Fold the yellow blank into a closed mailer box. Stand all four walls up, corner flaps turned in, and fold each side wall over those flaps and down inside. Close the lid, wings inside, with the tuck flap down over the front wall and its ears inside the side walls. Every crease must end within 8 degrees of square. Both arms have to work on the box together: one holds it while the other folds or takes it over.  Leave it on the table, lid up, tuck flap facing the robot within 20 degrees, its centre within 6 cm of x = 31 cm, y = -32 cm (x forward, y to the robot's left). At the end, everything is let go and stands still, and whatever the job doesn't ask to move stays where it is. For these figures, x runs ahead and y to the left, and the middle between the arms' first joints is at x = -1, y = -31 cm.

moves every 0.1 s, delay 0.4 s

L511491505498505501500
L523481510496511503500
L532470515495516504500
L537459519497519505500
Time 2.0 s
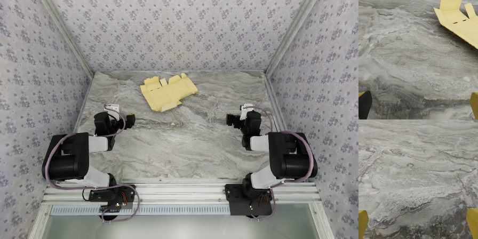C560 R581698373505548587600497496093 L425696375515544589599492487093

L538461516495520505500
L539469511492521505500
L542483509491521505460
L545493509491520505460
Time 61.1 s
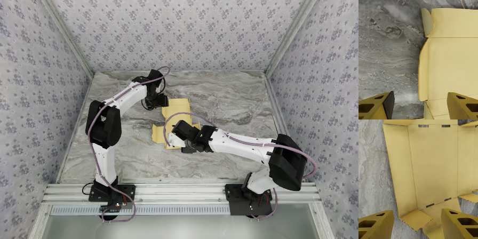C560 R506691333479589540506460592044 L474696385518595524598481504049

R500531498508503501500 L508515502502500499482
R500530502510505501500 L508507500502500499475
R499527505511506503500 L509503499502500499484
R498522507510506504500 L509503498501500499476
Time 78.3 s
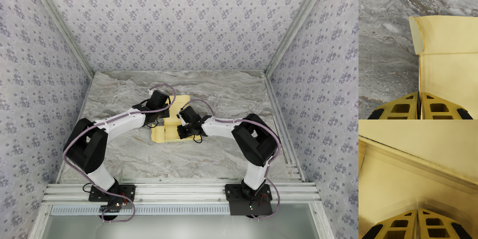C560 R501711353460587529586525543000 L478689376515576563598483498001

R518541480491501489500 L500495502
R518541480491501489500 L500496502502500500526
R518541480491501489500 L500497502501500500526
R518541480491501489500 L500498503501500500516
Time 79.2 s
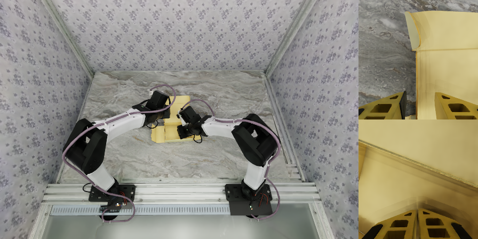C560 R501711353460587529586525543000 L479690375516577561598482497026

R518541480491501489500 L480498471479494497500
R518541480491501489500 L482505471474494497505
R518541480491501489500 L476509478481496490514
R518541480491501489500 L473514484488498483512
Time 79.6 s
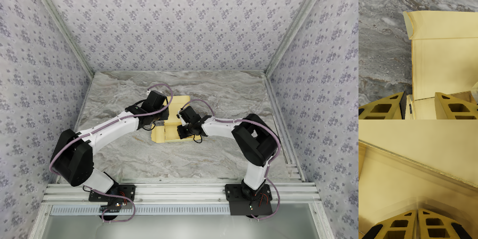C560 R501711353460587529586525543000 L478680366519577560598480494026

R518541480491501489500 L478514490494498485505
R518541480491501489500 L484516495497501483500
R518541480491501489500 L492511503501503482500
R518541480491501489500 L490511504503503482500
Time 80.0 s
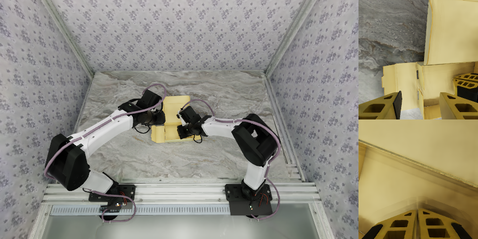C560 R501711353460587529586525543000 L471683356522588542597475502037

R518541480491501489500 L494503508505503487500
R518541480491501489500 L498499511507504488500
R518541480491501489500 L498498512507504489500
R518541480491501489500 L494501511506502490500
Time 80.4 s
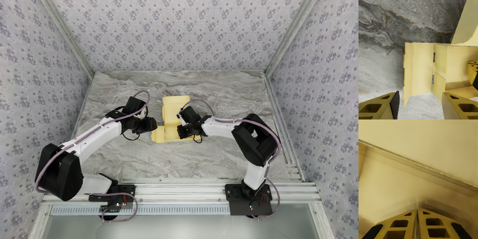C560 R501711353460587529586525543000 L463691349533589533592462509039

R518541480491501489500 L495501509506502491500
R518541480491501489500 L496499510506502492500
R518541480491501489500 L496498510507502493500
R518541480491501489500 L495498511507502493500
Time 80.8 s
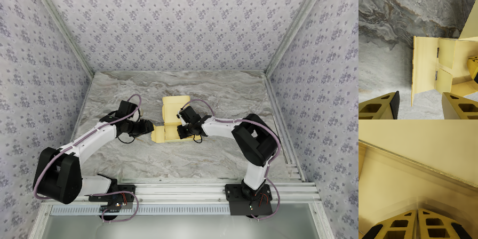C560 R501711353460587529586525543000 L460694348543585531588453509039

R518541480491501489500 L495499510506502494500
R518541480491501489500 L495498511506502495500
R518541480491501489500 L497496512506502496500
R518541480491501489500 L498496512506501497500
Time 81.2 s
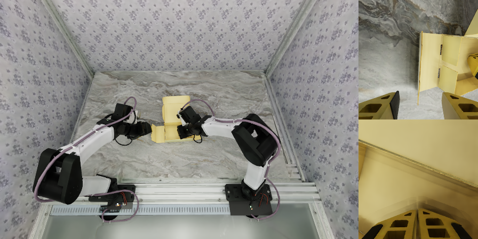C560 R501711353460587529586525543000 L459696346549582530584447509039

R518541480491501489500 L498497512506501498500
R518541480491501489500 L498497511505500499500
R518541480491501489500 L497497511505500499500
R518541480491501489500 L497497512505500499500
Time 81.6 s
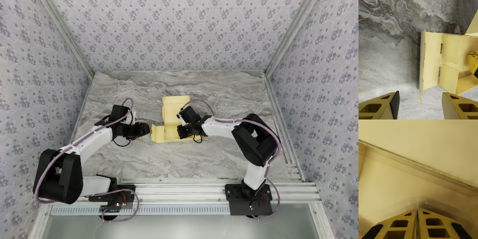C560 R501711353460587529586525543000 L458696346552580530582443508039

R518541480491501489500 L497497512505500499500
R518541480491501489500 L497497512505500500500
R518541480491501489500 L497497512505500500500
R518541480491501489500 L497497512505500500500
R518541480491501489500 L497497512505500500500
R518541480491501489500 L497497512505500500500
R518541480491501489500 L497498511505500500500
R518541480491501489500 L498498509504500500500
R518541480491501489500 L499500506
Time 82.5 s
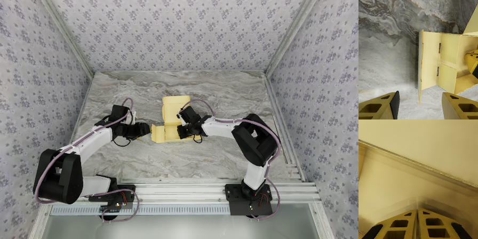C560 R501711353460587529586525543000 L458696346553579530582443507039

R518541480491501489500 L499501503
R518541480491501489500 L499501502
R518541480491501489500 L499501502
R518541480491501489500 L499502502
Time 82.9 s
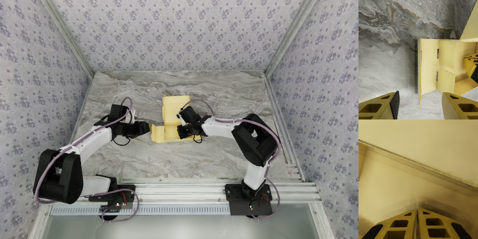C560 R501711353460587529586525543000 L458695348553578533581442505039

R518541480491501489500 L499502502
R518541480491501489500 L499502502
R518542480491501489500 L499502501
R518541480491501489500 L499502501
R518541480491501489500 L500502501
R518541480491501489500
R518541480491501489500 L508512503499499502500
R518541480491501489500 L515522504499499504500
R518541480491501489500 L521532505498499506500
R518541480491501489500 L522536505498497507500
R518541480491501489500 L513525507499495506486
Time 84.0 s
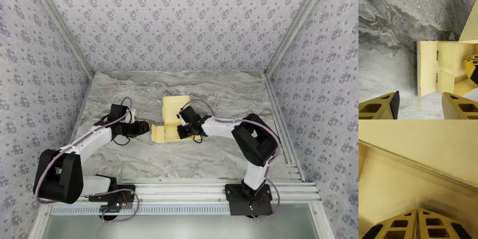C560 R501711354460587529586525543000 L458695349553577534581442504039

R518541480491501489500 L505513508501494504486
R518541480491501489500 L499505507501494503480
R518541480491501489500 L499505504500496502487
R518541480491501489500 L499506501499497502481
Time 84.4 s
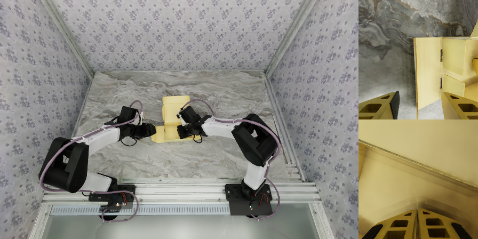C560 R501711354460587529586525543000 L464704349551580530584446502036

R518541480491501489500 L500507500499497502487
R518541480491501489500 L501498500498497508500
R518541480491501489500 L505489500498498514500
R518541480491501489500 L509481500498498519500
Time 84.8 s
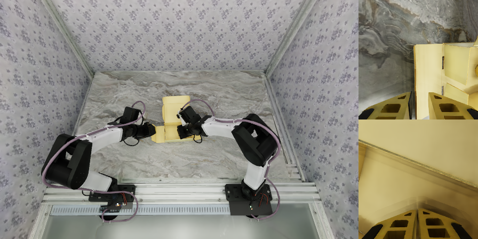C560 R501711354460587529586525543000 L465704351549580533585447502003

R518541480491501489500 L511476500497498521500
R518541480491501489500 L510478499497498522500
R518541480491501489500 L509481499497498523500
R519541480491501489500 L507489498497498525500
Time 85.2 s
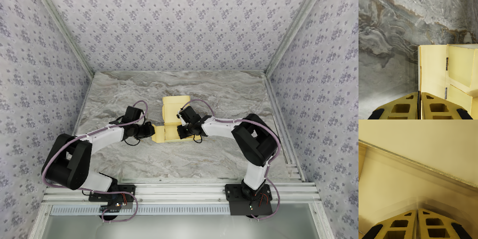C560 R501711354460587529586525543000 L465704351542584534589454504001

R519541479491501489500 L504493497497497527500
R519542479491501489500 L504495497497497528500
R520542479490501489500 L504495497497497528500
R520542478490501488500 L497498496498496522535
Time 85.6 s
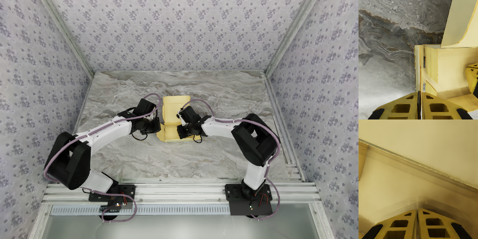C560 R501711354459586530586526543000 L472695352529590533595469503001

R521542478490502488500 L490499494498496516535
R521542478490501488500 L487500494498496511521
R521542478490501488500 L487500496499495509500
R521542478490501488500 L491499498499496508500
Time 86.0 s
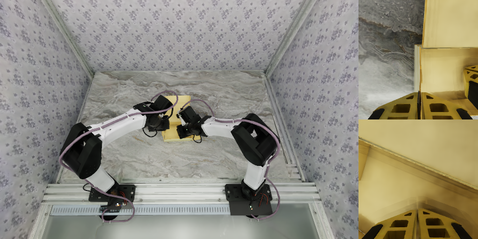C560 R500711354459586530586526544000 L479693353510594532599489502007

R521542478490501488500 L492499499500496507500
R521542477490501488500 L497499499500496499500
R521542478490501488500 L500499499501496491500
R521542478490502488500 L503499498500497484500
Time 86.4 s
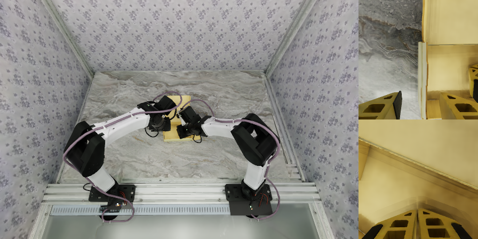C560 R500711354459586530586526544000 L478693352505595531600495502035

R521542478490502488500 L506497498501497479500
R521542478490501488500 L520494503503497478500
R521542478490501488500 L532494505503498479500
R521542478490501488500 L533495505502498483500
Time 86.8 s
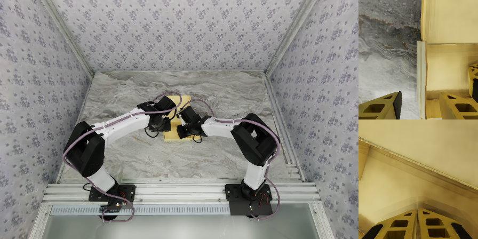C560 R500711354459586530586526544000 L478694351507595530600492502035

R521542478490501488500 L526503503501497488500
R521542478490501488500 L519511500500497494500
R521542478490501488500 L515517497499497497500
R521542478490502488500 L511516497498498499500
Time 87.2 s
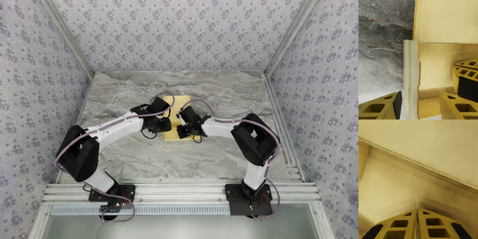C560 R500711354459586530586526544000 L481694352525592531596473503035

R521542478490501488500 L506516497498498500500
R521542478490501488500 L503515498498497501500
R521542478490501488500 L501517497498497502500
R521542478490501488500 L501519496498498502500
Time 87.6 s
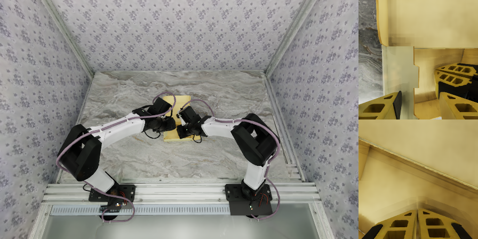C560 R500711354459586530586526544000 L487694353532589533594466503035

R521542478490501488500 L500519496498498502500
R521542478490501488500 L500517497498498503500
R521542478490501488500 L500514497499498502500
R521542477490501488500 L500511497499498502500
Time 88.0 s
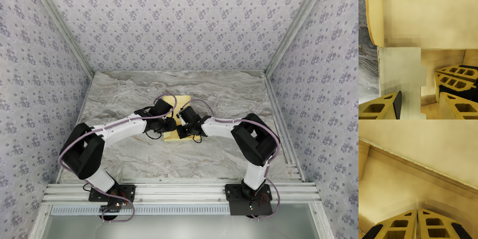C560 R500711354459586530586526544000 L487697353532589533594465503035

R521542478490501488500 L500511497499498502500
R521542478490501488500 L500511496498498503500
R521542478490501488500 L500511495498498503500
R521542478490501488500 L499511495498498503500
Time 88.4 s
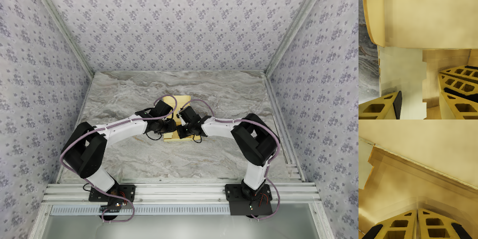C560 R500711354459586531586526544000 L487699353532589533594465503035

R521542477490501488500 L500511495498498502500
R521542478490501488500 L500511495497498502500
R521542478490501488500 L500511495497498503500
R521542478490501488500 L499511495498498503500
R521542478490501488500 L499511495498498503500
R521542478490501488500 L499511495498498503500
R521542478490501488500 L500511495497498503500
R521542478490501488500 L500511495497498503500
R521542478490501488500 L500511495497498503500
R521542478490501488500 L500511495497498503500
R521542478490501488500 L499511495497498503500
R521542478490501488500 L499510495498498502500
R521541478490501488500 L499510495497499502500
R521542478490501488500 L499510495497499502500
R521542478490501488500 L499510495497499502500
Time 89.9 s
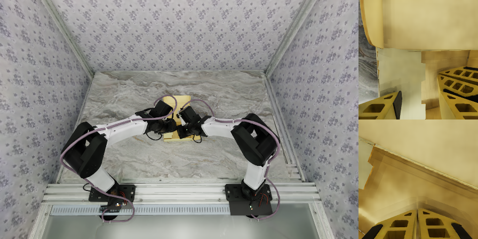C560 R500711354459586531586526544000 L488699353532588534594465503035

R521542478490501488500 L492495494498499498506
R521542478490502488500 L484480494498499494506
R521542477490501488500 L479482492499499495508
R521542478490501488500 L479483493500499495505
R521542478490501488500 L482489494
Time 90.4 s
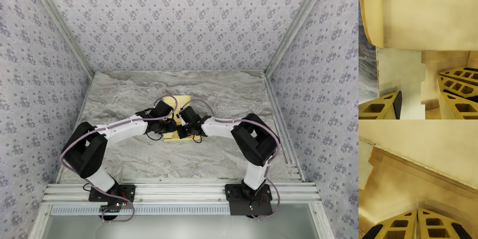C560 R500711354459586531586526544000 L488699353532588534593465504036

R521541478490501488500 L485495493501501499500
R521542478490501488500 L486495495
R521542478490501488500 L487492496503501499500
R521542478490501488500 L488490499504500498500
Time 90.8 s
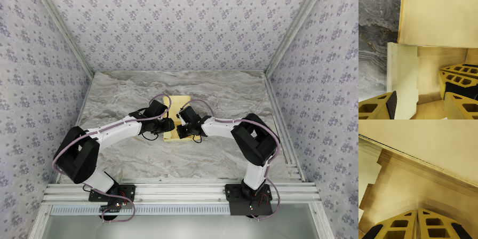C560 R500711354459586530586526544000 L484696352535587534592460506045

R521542478490501488500 L489490500504500498500
R521542478490501488500 L493490502504501498500
R521542478490501488500 L496489503504501498500
R521542478490501488500 L498489504505501498500
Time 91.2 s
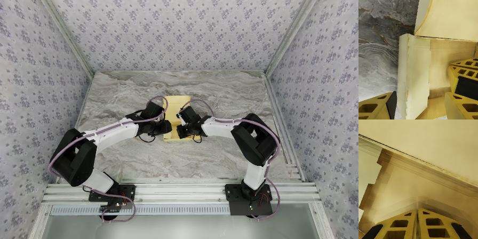C560 R500711354459586531586526544000 L480697350535588533592461507045

R521542478490501488500 L498489503505501498500
R521542478490501488500 L497489503504501498500
R521542478490501488500 L498488504504501498500
R521542478490501488500 L498488504504501498500
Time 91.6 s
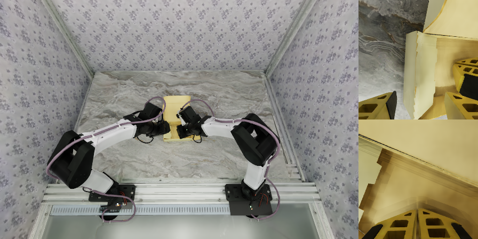C560 R500711354459586531586526544000 L478698349534588533592461507045

R521542478490501488500 L498488504504501498500
R521542478490501488500 L498488504504501498500
R521542478490501488500 L498488504505501498500
R521542478490501488500 L498489503504501498500
R521542478490501488500 L499493502503500499500
R521542477490501488500 L499498501
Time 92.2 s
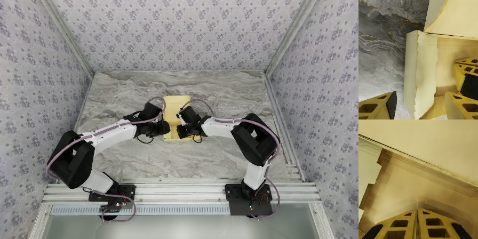C560 R500711354459586531586526544000 L478698349535588533592461507045

R521542478490501488500
R521542478490501488500 L499499501
R521542478490501488500
R521542478490501488500
